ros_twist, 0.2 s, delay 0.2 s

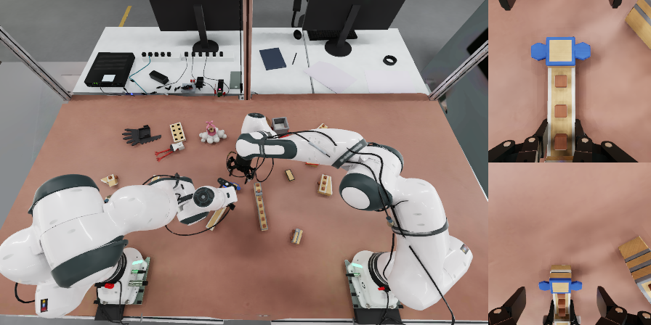R 393 42 64, -42 23 -88, -47 -88 0, 83. L 290 102 15, 23 -13 -96, -49 -87 0, 32. Camera 1 -1 1046, 44 1 -90, 1 -100 -1

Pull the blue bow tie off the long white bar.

right_twist: {linear: {x: 0.002, y: 0.002, z: -0.001}, angular: {x: 0.01, y: -0.01, z: -0.01}}
right_gripper: {position: 0.084}
left_twist: {linear: {x: 0.000, y: 0.000, z: 0.000}, angular: {x: 0.00, y: 0.00, z: 0.00}}
left_gripper: {position: 0.000}
